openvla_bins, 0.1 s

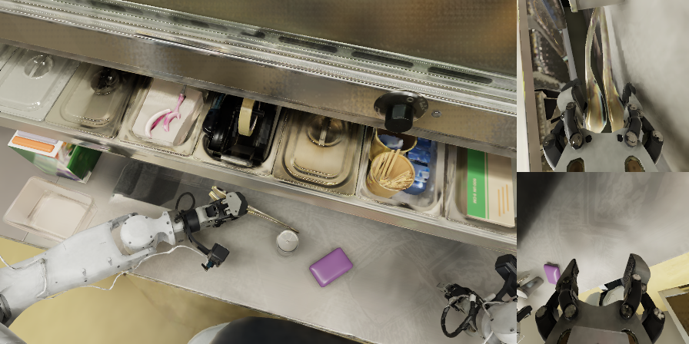R 422 279 716, 10 12 99, 63 76 -16, 83. L -46 91 845, 91 -21 36, -24 45 86, 67. Camera 864, 0 -42 -91

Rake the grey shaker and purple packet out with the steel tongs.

128 128 128 128 128 128 179 119 128 128 125 123 123 60
